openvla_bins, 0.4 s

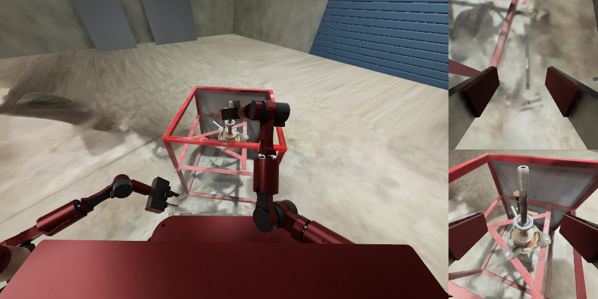R 47 -171 695, -15 -20 97, 98 -12 13, 91. L -265 281 786, 58 51 63, 9 73 -68, 57. Base. Camera 933, 0 -69 -73

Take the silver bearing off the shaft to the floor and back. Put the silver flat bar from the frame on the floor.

128 128 123 128 128 128 252 128 128 128 128 128 128 161 128 128 128
